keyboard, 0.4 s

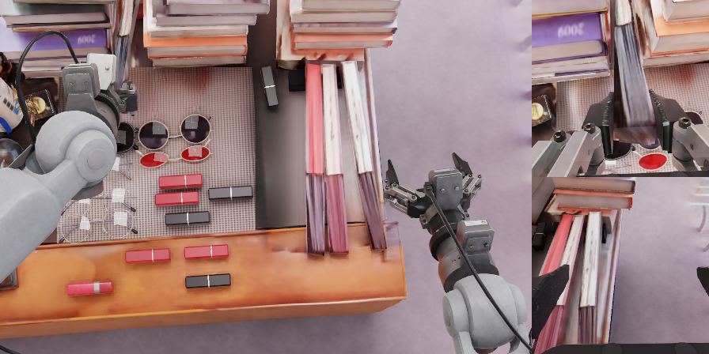R 239 1201 311, -11 57 82, 99 1 13, 100. L -234 1202 431, 0 83 56, 100 0 1, 27. Camera 1384, 0 97 23, 100 0 0

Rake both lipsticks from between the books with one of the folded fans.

L> f22 w42 x27
